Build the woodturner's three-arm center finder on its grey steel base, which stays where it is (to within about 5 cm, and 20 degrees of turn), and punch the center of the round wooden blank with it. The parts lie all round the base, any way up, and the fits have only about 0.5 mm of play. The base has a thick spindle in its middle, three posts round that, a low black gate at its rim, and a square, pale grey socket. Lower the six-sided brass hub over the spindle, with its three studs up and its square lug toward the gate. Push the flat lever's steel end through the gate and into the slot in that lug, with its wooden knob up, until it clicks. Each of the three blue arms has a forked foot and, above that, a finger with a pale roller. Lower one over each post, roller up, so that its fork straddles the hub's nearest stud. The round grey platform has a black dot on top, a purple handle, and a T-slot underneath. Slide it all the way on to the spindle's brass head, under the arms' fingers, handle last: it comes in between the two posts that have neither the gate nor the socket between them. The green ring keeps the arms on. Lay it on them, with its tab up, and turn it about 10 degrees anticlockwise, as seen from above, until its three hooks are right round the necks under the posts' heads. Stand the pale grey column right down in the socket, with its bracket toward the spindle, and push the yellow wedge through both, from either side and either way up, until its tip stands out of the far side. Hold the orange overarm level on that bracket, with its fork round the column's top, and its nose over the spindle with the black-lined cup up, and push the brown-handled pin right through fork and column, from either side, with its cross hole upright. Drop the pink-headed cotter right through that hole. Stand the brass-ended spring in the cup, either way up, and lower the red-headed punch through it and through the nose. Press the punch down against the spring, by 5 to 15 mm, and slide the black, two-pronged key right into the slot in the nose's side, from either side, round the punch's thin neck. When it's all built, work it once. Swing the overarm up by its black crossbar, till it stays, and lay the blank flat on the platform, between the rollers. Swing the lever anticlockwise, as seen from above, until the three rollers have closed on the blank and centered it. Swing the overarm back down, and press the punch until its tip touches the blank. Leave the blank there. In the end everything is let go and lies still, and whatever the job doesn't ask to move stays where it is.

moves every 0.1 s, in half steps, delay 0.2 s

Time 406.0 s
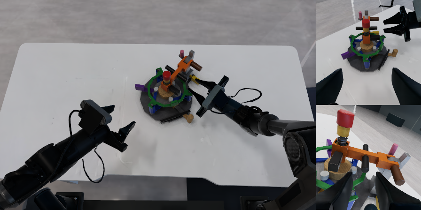C566 R525681349430524568560468573031 L473655312554553566577500437070

R517474470494506494500 L535474549493496508460
R500464470490510490500 L543480563489496512464
R492454466484518487500 L556486577485496515477
R488452456477524487500 L563492588481498517500
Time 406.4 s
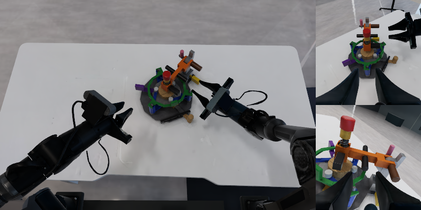C566 R528675344432525569561467572031 L478649319552554566578501438005

R496450441472528493500 L569500591481498517500
R505450429469532499500 L572510593481500517500
R513458418466530504500 L568524588480500516500
R519466412464528507500 L565534584480502516500
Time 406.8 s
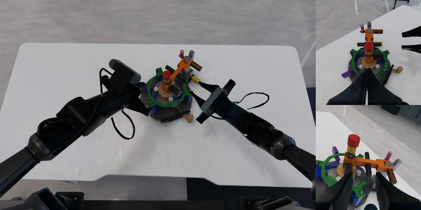C566 R525664335442535574568471567031 L490647334547564562579502439000

R524480412465524510500 L557542571481502514500
R524490415466520508500 L551546560483504511500
R523498421467514509500 L538552546485504510500
R522502428470512509500 L530554537489502508500
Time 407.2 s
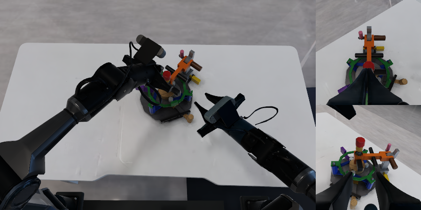C566 R528657321450543575578485561031 L501652348543572555578501438000

R518508439474506506500 L517552519492502507500
R514510450478504502500 L506550506494500503500
R509510468485502498500 L502532501
R503510483490502497500 L500522500
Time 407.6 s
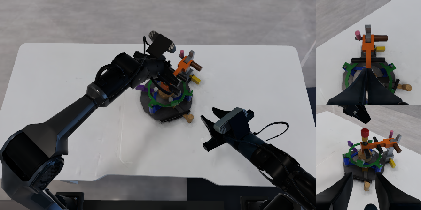C566 R531655311451550571582499558031 L505659352541576551577501437000

R501506494 L498516499
R500504496 L498516499
R501504498 L498514499
L499514497
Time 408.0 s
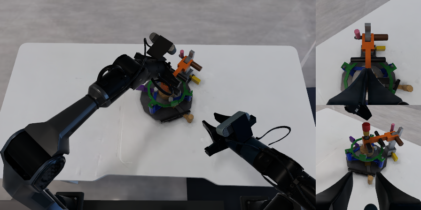C566 R531656309451552570582500557031 L505660353541575551578501437000

L499512497
L498510499
L500506500
hold
